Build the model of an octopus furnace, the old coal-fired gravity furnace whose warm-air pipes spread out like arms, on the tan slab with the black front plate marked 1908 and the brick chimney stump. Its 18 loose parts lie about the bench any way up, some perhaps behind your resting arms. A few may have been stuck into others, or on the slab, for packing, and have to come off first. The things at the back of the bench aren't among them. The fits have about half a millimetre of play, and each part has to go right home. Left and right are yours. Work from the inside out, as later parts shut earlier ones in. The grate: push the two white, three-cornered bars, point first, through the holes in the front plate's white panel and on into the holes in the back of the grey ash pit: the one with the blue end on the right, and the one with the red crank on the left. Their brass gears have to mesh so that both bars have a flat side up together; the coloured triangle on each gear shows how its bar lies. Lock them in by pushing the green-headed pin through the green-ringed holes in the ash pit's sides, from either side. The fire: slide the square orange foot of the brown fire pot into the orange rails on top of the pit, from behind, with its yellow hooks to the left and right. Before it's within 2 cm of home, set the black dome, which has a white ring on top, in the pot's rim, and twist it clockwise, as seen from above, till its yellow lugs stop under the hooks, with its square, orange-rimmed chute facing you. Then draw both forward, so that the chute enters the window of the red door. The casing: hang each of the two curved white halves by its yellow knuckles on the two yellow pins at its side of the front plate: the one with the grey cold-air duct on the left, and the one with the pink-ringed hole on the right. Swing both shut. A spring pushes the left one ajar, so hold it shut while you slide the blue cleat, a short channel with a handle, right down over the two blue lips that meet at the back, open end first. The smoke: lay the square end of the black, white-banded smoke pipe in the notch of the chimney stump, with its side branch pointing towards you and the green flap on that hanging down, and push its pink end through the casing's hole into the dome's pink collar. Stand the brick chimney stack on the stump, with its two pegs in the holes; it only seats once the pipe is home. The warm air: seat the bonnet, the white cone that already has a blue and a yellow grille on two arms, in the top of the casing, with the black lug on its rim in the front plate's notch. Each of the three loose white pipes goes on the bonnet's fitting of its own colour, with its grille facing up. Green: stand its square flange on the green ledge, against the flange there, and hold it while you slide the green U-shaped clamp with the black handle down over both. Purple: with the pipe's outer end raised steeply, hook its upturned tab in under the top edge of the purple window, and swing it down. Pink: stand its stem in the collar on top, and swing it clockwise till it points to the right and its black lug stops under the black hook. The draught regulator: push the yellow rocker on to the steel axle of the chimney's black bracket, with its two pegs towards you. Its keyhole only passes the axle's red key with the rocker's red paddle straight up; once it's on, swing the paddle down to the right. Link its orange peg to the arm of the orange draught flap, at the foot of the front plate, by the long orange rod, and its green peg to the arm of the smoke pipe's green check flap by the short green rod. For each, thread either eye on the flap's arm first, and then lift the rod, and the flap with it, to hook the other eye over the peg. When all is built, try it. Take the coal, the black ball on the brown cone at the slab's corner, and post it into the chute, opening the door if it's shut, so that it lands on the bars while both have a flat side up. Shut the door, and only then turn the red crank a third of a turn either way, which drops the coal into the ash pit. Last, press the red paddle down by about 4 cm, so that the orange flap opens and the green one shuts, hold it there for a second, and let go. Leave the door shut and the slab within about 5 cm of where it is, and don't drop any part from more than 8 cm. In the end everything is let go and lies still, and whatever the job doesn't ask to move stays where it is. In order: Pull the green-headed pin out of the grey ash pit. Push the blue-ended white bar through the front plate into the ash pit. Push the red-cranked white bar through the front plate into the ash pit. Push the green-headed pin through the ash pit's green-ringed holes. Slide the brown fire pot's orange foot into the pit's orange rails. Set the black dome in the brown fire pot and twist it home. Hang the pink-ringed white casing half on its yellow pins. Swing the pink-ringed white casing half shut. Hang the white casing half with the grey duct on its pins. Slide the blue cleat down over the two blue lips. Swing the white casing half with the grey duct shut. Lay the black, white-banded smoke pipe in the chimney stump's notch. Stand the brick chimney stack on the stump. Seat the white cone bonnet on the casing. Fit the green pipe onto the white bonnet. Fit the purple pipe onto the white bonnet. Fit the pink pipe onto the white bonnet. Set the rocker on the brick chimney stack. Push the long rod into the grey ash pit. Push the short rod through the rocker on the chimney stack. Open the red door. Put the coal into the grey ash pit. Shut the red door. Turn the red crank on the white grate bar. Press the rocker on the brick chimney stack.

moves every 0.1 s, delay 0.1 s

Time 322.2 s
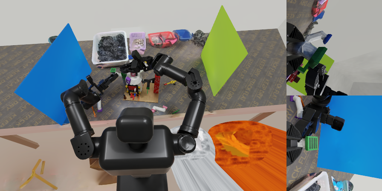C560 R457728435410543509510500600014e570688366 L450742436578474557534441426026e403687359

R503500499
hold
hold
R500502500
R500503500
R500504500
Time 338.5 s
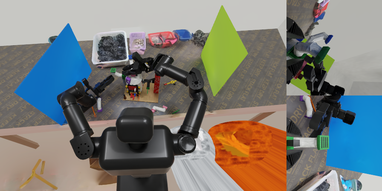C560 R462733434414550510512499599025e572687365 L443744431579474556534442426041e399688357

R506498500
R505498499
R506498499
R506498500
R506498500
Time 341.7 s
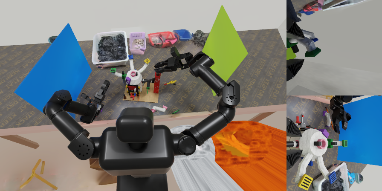C560 R520716427414550510511500599025e606682341 L434742421544464582504409458041e381689344

R529494497 L497497495495497491500
R537492499 L496497494494496489500
R522495500 L498497497497498493500
R520506497 L498497497497498493500
R526514492 L496497496495496491500
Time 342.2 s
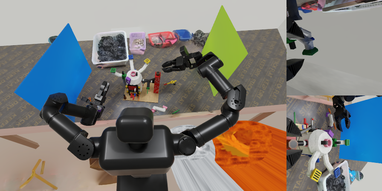C560 R533714425414549510511499599025e611683335 L432741418534466587492406466041e376690338

R531518491 L496497494494496489500e487506483
R522524490 L497496494495497489500e487506482
R516531489 L495498494494496489500
R515535487 L496498494494496489500
R509522492 L499496497497498493500
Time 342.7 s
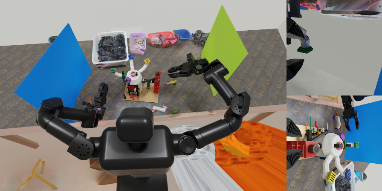C560 R544724420414549511512499599025e615687329 L430741415523471593478406475041e371692333

R508521492 L499497497497498493500
R510526490 L496498495495497491500
R515536488 L496498494494496490500
R509523492 L498497497497498494500
R503509497 L498499495496497491500
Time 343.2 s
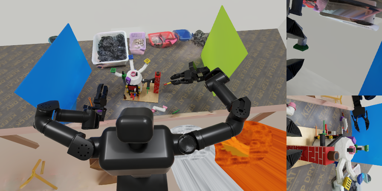C560 R549737415414550510512499599025e618692325 L428741412514476596467408482041e368693327

L494503492492495486500
L494506490491495483500
L494507491492494484500
L494511491492494484500
L495514490491494484500e494510485
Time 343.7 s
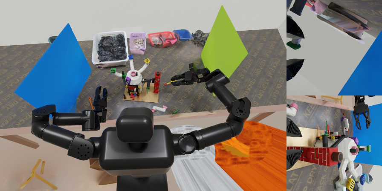C560 R549738415414550510512500599025e618692325 L424744408500489599446416491041e365695321

L493517489491494484500
L494516489491495484500
L493517490491494484500
L493516490491494484500
L494517490491494484500
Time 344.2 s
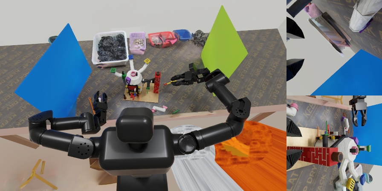C560 R549738415414550510512500599025e618692325 L420753402489509599425434497041e362699313

L494517490491494484500
L494516490492494484500
L493516490492494484500
L493517490491494484500
L493516490491494484500
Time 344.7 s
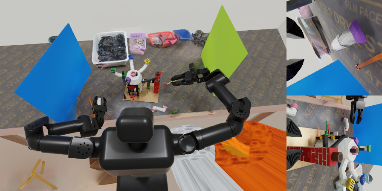C560 R549738415414550510512500599025e618692325 L417763397483530594409458498041e360702304

L494514491492494484500
L493514492492494484500
L496507496496496491500
L495505497497496492500
L496509495495497490500
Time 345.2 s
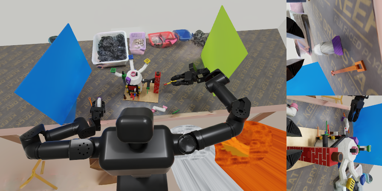C560 R549738415414550510512500599025e618692325 L414771392484547587402480493041e359704294

L495509495495496491500
L496504499498497495500e500499496
L497503500499498496500
L497505498497498495500
L496505498497498495500
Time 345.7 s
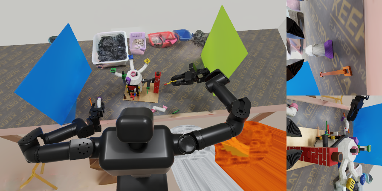C560 R549738415414550510512500599025e618692325 L413775389487556582401492489041e360705289

L496504499498498496500
L496504499498498496500
L496504499498498495500
L496502500499498496500
L497500501
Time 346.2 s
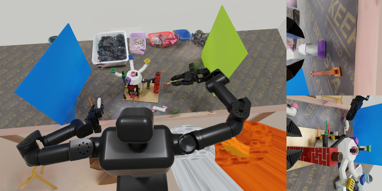C560 R549738415414550510512500599025e618692325 L411778388489561579401499487041e360706286

L499499502
L499499502
L499499502
hold
hold
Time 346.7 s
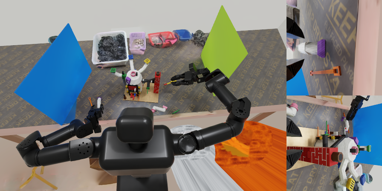C560 R549738415414550510512500599025e618692325 L411778388489561579401500486041e360706287

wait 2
L499505509500500501506
L498509516501500501506
L497510516500499501505
L498509510
L498507508
L498508506
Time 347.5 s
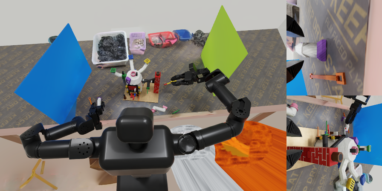C560 R549738415414550510512500599025e618692325 L410780395488560579401499485046e360704296

L498508505
L499507503
L499506503
L499506504
L499507504
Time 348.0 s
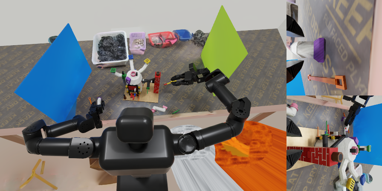C560 R549738415414550510512500599025e618692325 L410783398487560579401499485047e360703301

L499505502
L500504499
L500502498
L500502498
L500502498
L500502499
L500502499
hold
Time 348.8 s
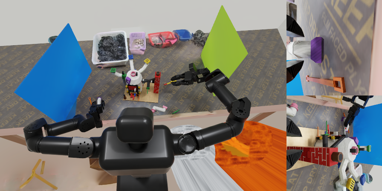C560 R549738415414550510512500599025e618692325 L409784399487560579401499485047e360703303

hold
L500500500501500500460
L500500500501500500460
L500501499500500500463
L500500500500500500475
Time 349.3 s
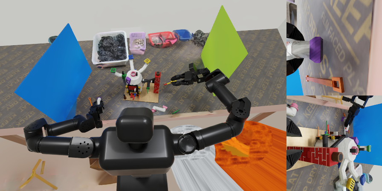C560 R549738415414550510512500599025e618692325 L409784399487560579401499485026e360703303

L500500500500500500475
L500500500500500500475
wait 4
L503480501499498497490
L505461501498496494490
L510461506500493488490
L512475507499491484490
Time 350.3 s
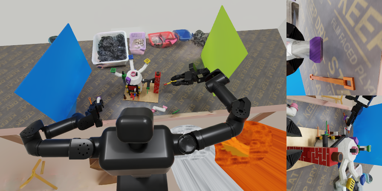C560 R549738415414550510512500599025e618692325 L411775399489564576403508479026e360702299

L512486504497491484490
L513486505498491484490
L514486505498491483490
L514487504497491483490
L514486505497491484490
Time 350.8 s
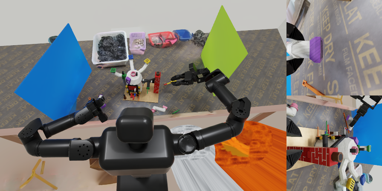C560 R549738415414550510512500599025e618692325 L417771399496572569413531462026e360701300

L514486505498491484490
L514486504498491484490
L513487504497491484490
L514486504497491483490
L513486504497491483490
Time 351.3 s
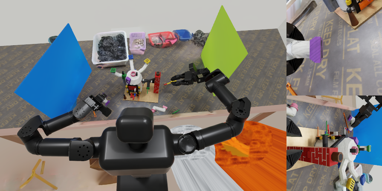C560 R549738415414550510512500599025e618692325 L423767400507578563434550445026e360699302

L513487504497491484490
L513486505498491484490
L514486504498491484490
L513487504497491484490
L513487504497491484490
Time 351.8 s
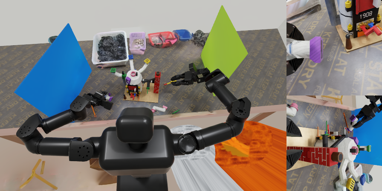C560 R549738415414550510512500599025e618692325 L430762401520579558462561430026e360698304

L512486505497490484490
L512486505497490484490
L512486505497491484490
L511487505497491484490
L510487505498490484490
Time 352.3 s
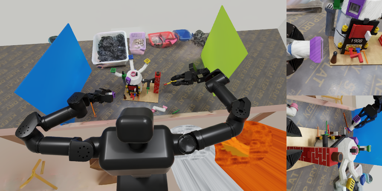C560 R549738415414550510512500599025e618692325 L437757402534576556495561421026e360696305

L510487505497490484490
L510488504497491484490
L510487506497491484490
L511488504496490484490
L509489505497490484490
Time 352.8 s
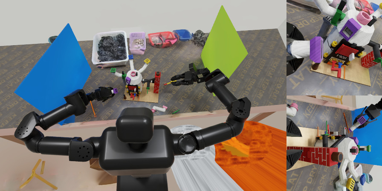C560 R549738415414550510512500599025e618692325 L444751403546568557527551418026e360695305

L511489504497491484490
L510490503496490484490
L510489504496490484490
L510490504496491484490
L510490504496491484490
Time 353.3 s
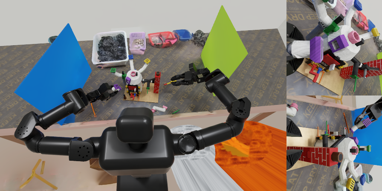C560 R549738415414550510512500599025e618692325 L450746404554558561553532422026e360695306

L510490503496490484490
L510491503496490483490e500508498
L512492503496491483490e500508501
L512492504496490484490
L510496506497494491490
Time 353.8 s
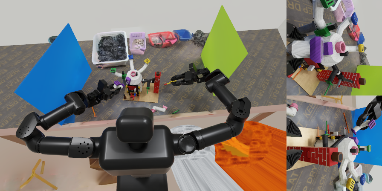C560 R549738415414550510512500599025e618692325 L456741406559546567573506432026e360697306

L509499506499499497490
L506499507
L504499506
L505499505
L505499506
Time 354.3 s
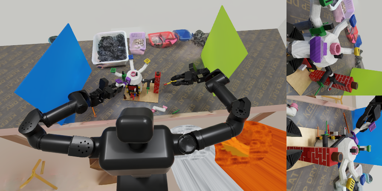C560 R549738415414550510512500599025e618692325 L460740409559544568575501434026e361697310

L505499506
L502499504
hold
hold
hold
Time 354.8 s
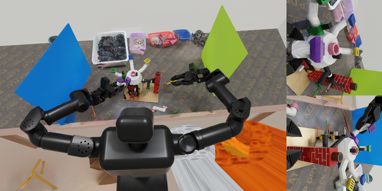C560 R549738415414550510512500599025e618692325 L461740411559544568575501434026e362696313

L502500502498500500490
L504501503496500501490
L503500503
L501498502
hold
hold
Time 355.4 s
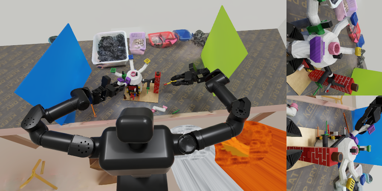C560 R549738415414550510512500599025e618692325 L462741411559547566575499434026e363695316

hold
L501499502
L502499503
L502500503501501501490
L502500503
L502500502
L502500503
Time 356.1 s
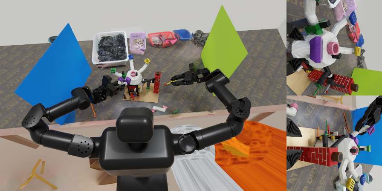C560 R549738415414550510512500599025e618692325 L463741413559547566575500433026e364695317

L503500503
L503500503
L502500503
L503500503
L502500503
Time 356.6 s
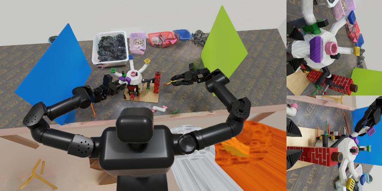C560 R549738415414550510512500599025e618692325 L465740414559547566575500433026e364695319

L500500500
hold
L500500499
L499499499
L499499498
L499499498
hold
L499500498502500498490
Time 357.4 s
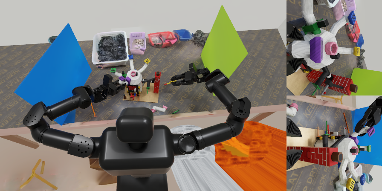C560 R549738415414550510512500599025e618692325 L464740414559547566575500433026e364695319

L499502497505500496490
L498505496505499495490
L498506496504499494490
L499505497504500495490
L499505497504500495490
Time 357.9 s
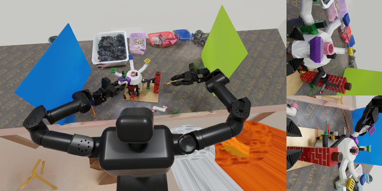C560 R549738415414550510512500599025e618692325 L464740414562536570575501434026e363698315

L499504498505500495490
L499504498505500495490
L499504498505500495490
L499504498505500495490
L499504499505500495490
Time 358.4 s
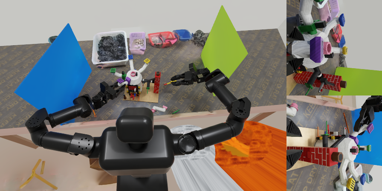C560 R549738415414550510512500599025e618692325 L464741413564522573575501434026e363702314

L500500500500500500490
L500500500500500500490
L500497500
hold
L500501500502500498490
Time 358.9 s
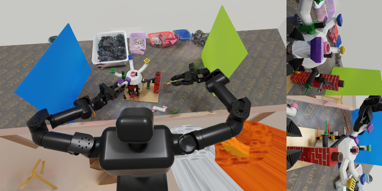C560 R549738415414550510512500599025e618692325 L464741413565519574575501434026e363703314

L500502500503500497490
L500503500503500496490
L500503500504500496490
L500503500504500496490
L500503500504500496490
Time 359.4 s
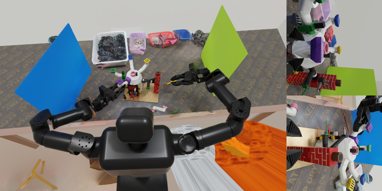C560 R549738415414550510512500599025e618692325 L464742413566511574575500434026e364705316

L500503500504499496490
L500504500504499496490
L500504500503500497490
L500504500503500497490
L500504500504500496490
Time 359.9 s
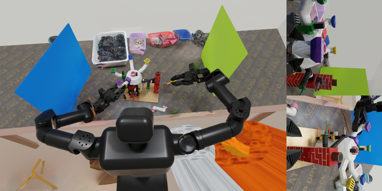C560 R549738415414550510512500599025e618692325 L464743413566501575575500434026e365709319

L500504500504500496490
L500504500503500497490
L500504500503500497490
L500504500504500496490
L500504500504500496490
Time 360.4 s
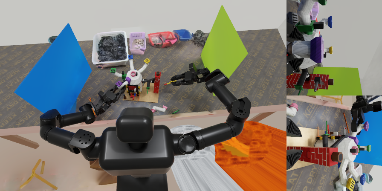C560 R549738415414550510512500599025e618692325 L464743413566492575575500434026e367712322

L500503500
L500502500
hold
hold
L500501500500500500516
L500501500500500500516
